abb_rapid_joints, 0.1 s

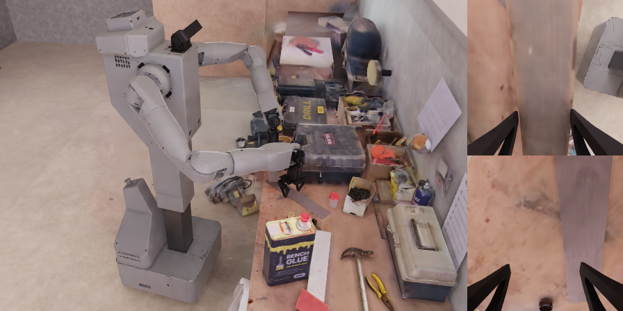R joints -62 -34 78 78 24 6 80, 645 -117 70, 1 0 -100, 64 77 1, 76. L joints 76 51 -107 -106 48 54 22, 497 136 57, 5 -17 -98, -96 -27 0, 56. Torso joints -249. Base. Head 0 52. Camera 839 -1627 1298, -25 79 -56, 95 30 0
T_ROB_R: MoveAbsJ [-61.6,-33.5,78.1,78.1,24.3,6.2,80.3], vmax, fine, tool0;
T_ROB_R: g_MoveTo 76.4;
T_ROB_L: MoveAbsJ [76.3,50.5,-106.7,-106.0,48.4,54.2,22.2], vmax, fine, tool0;
T_ROB_L: g_MoveTo 56.5;
Set_torso [-249.2];
Set_base [0.0,0.0,0.0];
Set_head [0.0,52.3];

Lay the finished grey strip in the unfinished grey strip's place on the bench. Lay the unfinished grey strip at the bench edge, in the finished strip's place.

T_ROB_R: MoveAbsJ [-60.8,-37.4,77.3,82.8,23.3,2.9,81.0], vmax, fine, tool0;
T_ROB_R: g_MoveTo 77.5;
T_ROB_L: MoveAbsJ [78.5,46.6,-108.8,-104.5,53.7,54.2,19.0], vmax, fine, tool0;
T_ROB_L: g_MoveTo 15.2;
Set_head [0.0,52.4];
